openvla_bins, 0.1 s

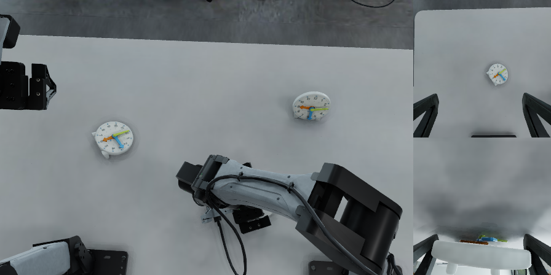R 117 147 781, 47 22 85, -26 -89 37, 98. L -309 -85 545, 2 -12 99, 100 5 -1, 98. Camera 798, 0 -36 -93

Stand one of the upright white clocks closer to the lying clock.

128 128 128 128 127 128 255 128 128 128 128 128 128 255
